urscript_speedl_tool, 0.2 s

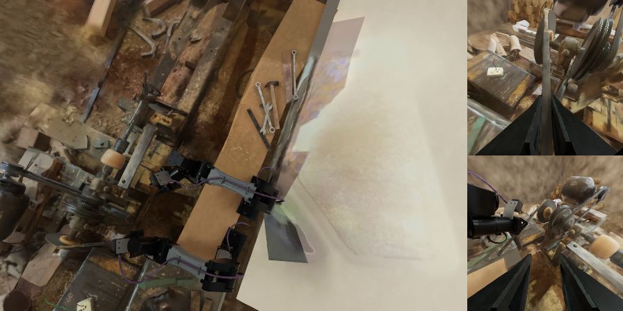R -313 1012 38, -83 26 -50, -52 0 86, 40. L -467 1106 -181, -89 45 -2, -4 -4 100, 13. Camera 1344, 0 99 17, 100 0 0

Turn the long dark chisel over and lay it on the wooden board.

speedl(in_tool([0.000, 0.000, 0.000, 0.00, 0.00, 0.00]), a=5) # right
rq_move(140) # right
speedl(in_tool([0.000, 0.000, 0.000, 0.00, 0.00, 0.00]), a=5) # left
rq_move(255) # left
